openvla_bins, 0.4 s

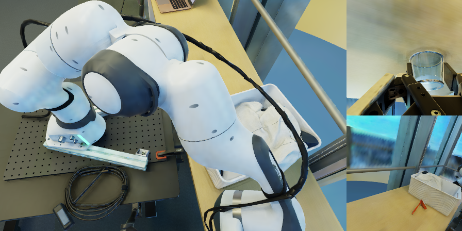R 294 345 687, 50 12 86, -56 -71 42, 46. Camera 788, 0 -52 -85

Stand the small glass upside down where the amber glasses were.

128 128 128 129 128 129 14
